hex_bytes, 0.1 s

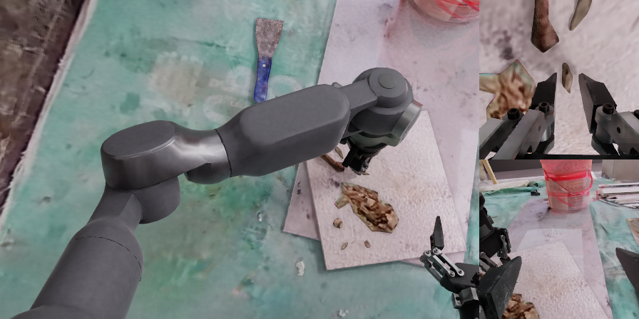R 359 834 228, 14 26 95, 99 0 -15, 88. L 239 999 385, 11 99 3, 60 -9 80, 21. Camera 1028, 0 93 37, 100 0 0

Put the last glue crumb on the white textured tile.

8008008008008008000007FC7E77BB81780985EBE3
